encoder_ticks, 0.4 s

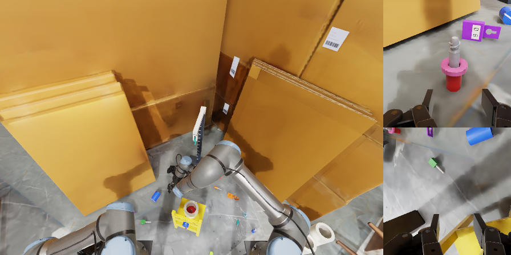R joints -41 -157 -90 -18 119 3, 442 184 357, -31 38 -87, 64 -59 -49, 43. L joints 19 -201 -62 -64 44 -207, 196 742 47, 86 -33 -39, -35 -94 0, 59. Camera -73 52 1576, 70 -1 -72, 0 -100 2
1579,260,1023,1845,3405,2081,43,2259,-238,1345,1325,2554,-302,59

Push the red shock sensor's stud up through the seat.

1579,260,1023,1844,3405,2081,43,2242,-249,1348,1345,2538,-319,59
